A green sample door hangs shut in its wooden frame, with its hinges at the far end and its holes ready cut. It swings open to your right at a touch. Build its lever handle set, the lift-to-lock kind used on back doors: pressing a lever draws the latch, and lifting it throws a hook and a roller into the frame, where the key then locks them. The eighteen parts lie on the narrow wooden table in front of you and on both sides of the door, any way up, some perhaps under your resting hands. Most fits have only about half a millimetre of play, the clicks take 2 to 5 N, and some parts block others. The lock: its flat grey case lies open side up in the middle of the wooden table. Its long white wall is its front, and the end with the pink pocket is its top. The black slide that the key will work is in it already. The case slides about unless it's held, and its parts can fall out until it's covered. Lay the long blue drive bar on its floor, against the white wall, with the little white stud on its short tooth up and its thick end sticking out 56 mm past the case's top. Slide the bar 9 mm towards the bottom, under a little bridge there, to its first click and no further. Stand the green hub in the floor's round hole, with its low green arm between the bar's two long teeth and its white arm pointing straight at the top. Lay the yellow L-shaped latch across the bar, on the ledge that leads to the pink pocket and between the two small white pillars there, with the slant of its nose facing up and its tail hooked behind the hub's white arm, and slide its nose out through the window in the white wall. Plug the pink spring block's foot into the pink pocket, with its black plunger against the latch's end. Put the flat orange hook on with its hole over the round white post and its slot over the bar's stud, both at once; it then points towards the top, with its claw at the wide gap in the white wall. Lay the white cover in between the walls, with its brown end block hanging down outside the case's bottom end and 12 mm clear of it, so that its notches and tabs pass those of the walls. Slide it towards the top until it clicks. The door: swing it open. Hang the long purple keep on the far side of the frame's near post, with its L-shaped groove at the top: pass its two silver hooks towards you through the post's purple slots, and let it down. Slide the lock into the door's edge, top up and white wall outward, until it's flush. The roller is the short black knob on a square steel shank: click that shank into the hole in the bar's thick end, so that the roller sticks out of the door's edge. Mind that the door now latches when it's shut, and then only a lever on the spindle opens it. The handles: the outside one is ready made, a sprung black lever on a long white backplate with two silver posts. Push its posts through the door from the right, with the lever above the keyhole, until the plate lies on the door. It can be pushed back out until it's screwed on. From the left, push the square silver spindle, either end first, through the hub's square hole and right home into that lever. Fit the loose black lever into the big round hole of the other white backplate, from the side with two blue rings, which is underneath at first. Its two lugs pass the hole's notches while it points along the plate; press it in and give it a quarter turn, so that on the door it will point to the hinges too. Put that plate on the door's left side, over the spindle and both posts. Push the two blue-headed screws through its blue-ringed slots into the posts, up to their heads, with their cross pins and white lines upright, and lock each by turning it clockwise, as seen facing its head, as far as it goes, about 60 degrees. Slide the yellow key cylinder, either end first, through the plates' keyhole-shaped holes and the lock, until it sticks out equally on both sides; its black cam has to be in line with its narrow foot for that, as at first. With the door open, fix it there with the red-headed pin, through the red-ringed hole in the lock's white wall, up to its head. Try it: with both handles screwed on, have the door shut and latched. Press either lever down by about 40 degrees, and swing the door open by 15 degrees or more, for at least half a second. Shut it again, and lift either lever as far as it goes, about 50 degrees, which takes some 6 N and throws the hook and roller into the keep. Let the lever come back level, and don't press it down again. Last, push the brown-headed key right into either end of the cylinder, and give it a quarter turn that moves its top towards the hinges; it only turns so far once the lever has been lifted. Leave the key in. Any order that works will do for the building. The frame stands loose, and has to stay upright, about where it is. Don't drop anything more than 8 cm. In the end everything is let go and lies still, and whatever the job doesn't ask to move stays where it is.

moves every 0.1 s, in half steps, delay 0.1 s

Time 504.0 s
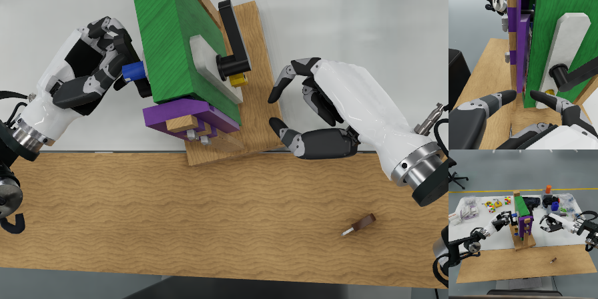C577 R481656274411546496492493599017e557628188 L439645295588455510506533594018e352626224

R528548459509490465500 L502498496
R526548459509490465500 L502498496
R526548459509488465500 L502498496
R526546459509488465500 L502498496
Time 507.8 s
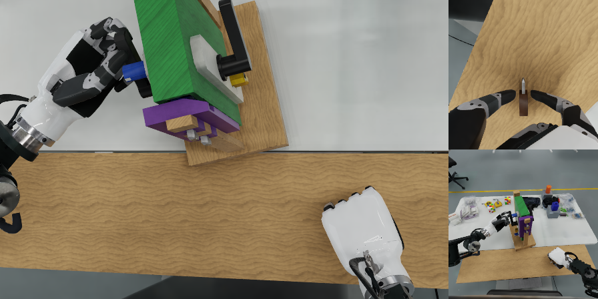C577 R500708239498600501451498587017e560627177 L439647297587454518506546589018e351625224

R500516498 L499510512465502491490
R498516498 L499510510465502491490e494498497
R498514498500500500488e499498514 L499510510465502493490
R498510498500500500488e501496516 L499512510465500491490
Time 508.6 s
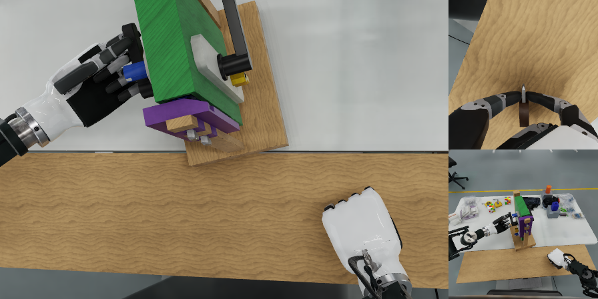C577 R500711239498600501451498587005e559628179 L438655301582460541514584553018e350622224

L500504504484500495490
R500500500500500500496 L500502504486500495490
L500504504482500496490
L500502504486500497490
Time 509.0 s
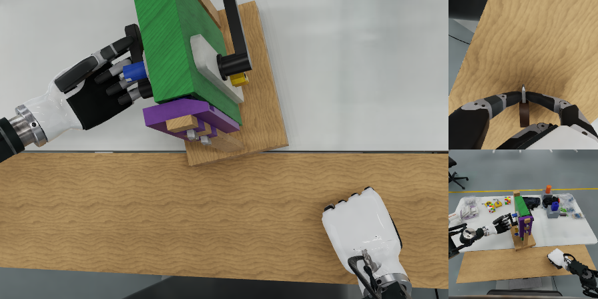C577 R500711239498600501451498587003e559627180 L438658302581464547517590540018e350622225

Re503494512 L500502504488500497490
Re503494512 L500502504486500495490
L500498504494500497521
L500494504500500498521
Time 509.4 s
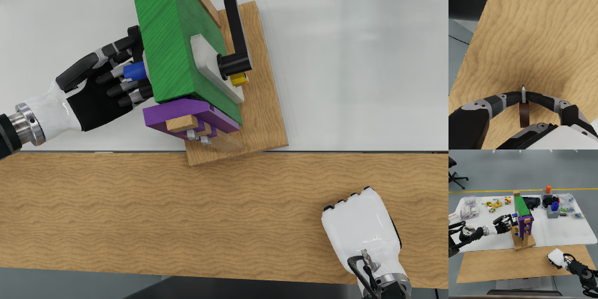C577 R500711239498600501450498587003e559627181 L438659302580467550519593532018e350621225

L500494502502500500511
L500494502502500500505
L500494504
L500494504
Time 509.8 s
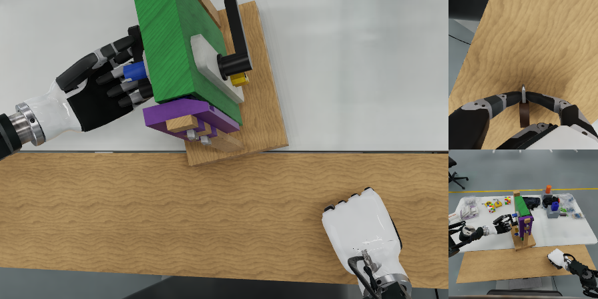C577 R500711239498600501451499587003e559627181 L438659302580467549519593532027e350621225

L500496502
hold
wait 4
R494472499498500502500 L498500498
R489442495495502507500 L496502498
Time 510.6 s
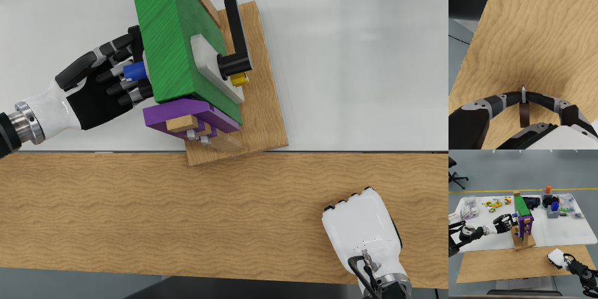C577 R499710238497600499451499587003e560626181 L438658302580466549519593533027e350621225

R492452501 L496502498
R481478492489508511500 L489506495
R462490483478514520500 L485508491
R452492480476514524500 L468514479506502503500
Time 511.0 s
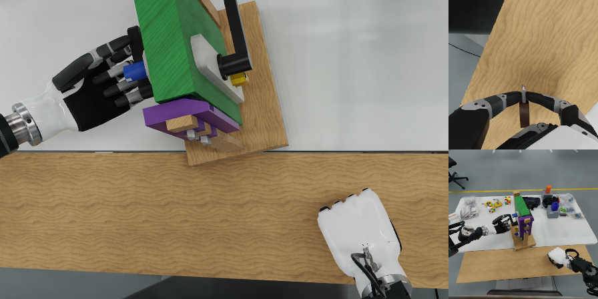C577 R495703237488599490457503590003e561624181 L436659301580466549519593533027e348621224

R450496480476514526500 L453518468513504509500
R450498480474514526500e485526491 L463516471521506514492
R452498482474514524500e483528490 L482506478528508518492
R450498478472516527500 L490500479530508519500
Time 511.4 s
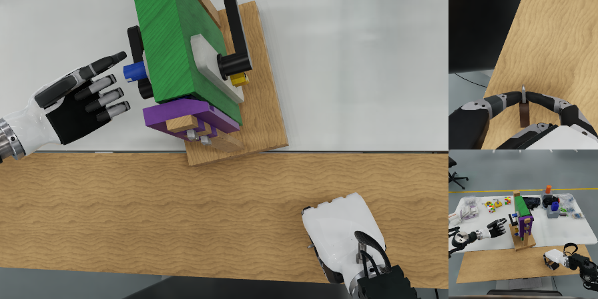C577 R486702234468591476466513593003e559628180 L430661296586467539512587547026e344619220

R450494482474516526500 L490500479532508519500
R453490486476516524500 L492502477532508519500
R453488488474516524500 L492502479530506519500
R453486492474516524500 L490500479530508519500
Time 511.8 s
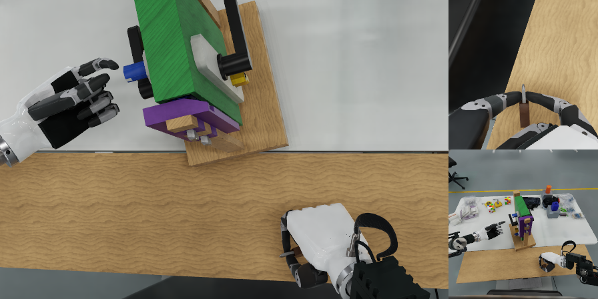C577 R476699231447577465474525593003e555632180 L428660292592472527503574567026e342617218

R453482494476516524500 L490500479530508519500
R453478496474518524500 L490502479530508519500
R456478498474518522500 L492502479530508519500
R456476500476518522500 L490502481530508519500
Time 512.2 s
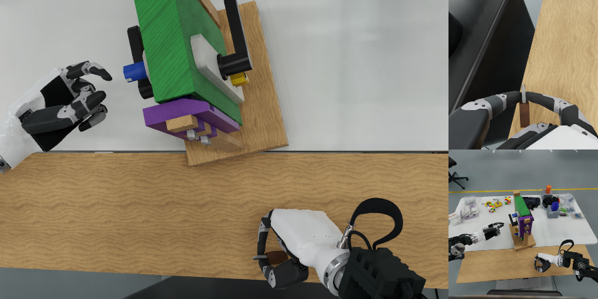C577 R467695231430559460481539590003e552636180 L427659287597481515498556583026e340615217

R454474502474518524500 L490500479532508517500
R456474506474518522500 L488500479532506519500e491500485
R459472508476518522500e490506517 L490502479530506519500
R461470512476520522500e494500521 L490498483530508517500
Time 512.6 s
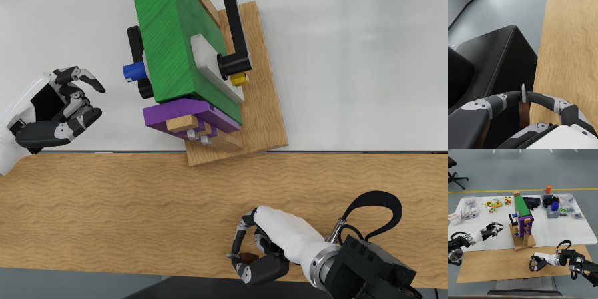C577 R458689231416538461485554583003e548639182 L425658282600493505497534594026e338614215

R468470521476520520500 L490500481530508519500
R466470521476520520500 L488500481532506519500
R466468521476520520500 L490500479532508519500
R466470521474520520500e494496527 L490502479530508519500
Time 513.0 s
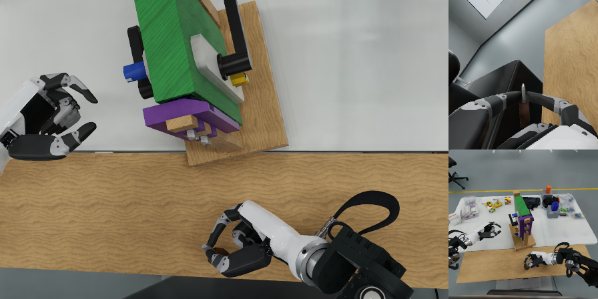C577 R452683236407518470489566574003e546640185 L424657278600507499500510600026e337612213

R468472521472520519500e499492532 L490500481530508519500
R479470534475520516500 L490500481532508519500
R475470530476520518500 L490500481532506519500e492500483
R472474527473520516500e490500519 L490500481530506519500e490500479
